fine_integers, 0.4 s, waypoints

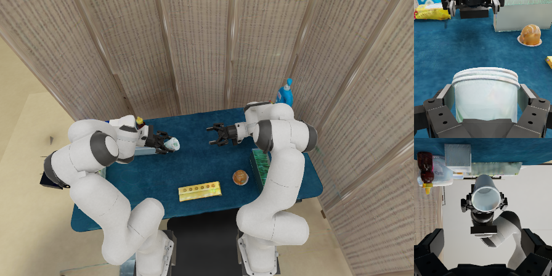R 526 -36 171, -13 99 -6, -99 -13 0, 85. L 493 171 150, 5 -88 -47, -100 -5 -2, 69. Camera -197 -31 1209, 56 0 -83, -3 -100 -3
52577,-3609,17093,-13501,11936,12724,8485,49288,17088,14978,16016,-15379,9817,6893

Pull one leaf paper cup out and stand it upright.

53547,-2183,17446,-12641,11141,13230,8478,52158,7562,19442,13869,-12558,12179,2890
